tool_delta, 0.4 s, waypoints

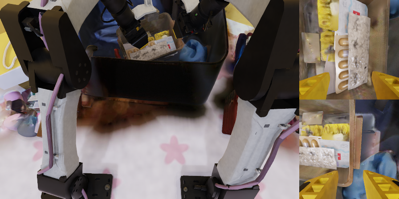R 115 385 460, -31 88 36, 88 12 46, 36. L -42 393 438, 39 92 7, 41 -10 -91, 61. Camera 530, -2 90 44, 100 2 0

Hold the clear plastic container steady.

R486500524498499504498 L495492525501500504499
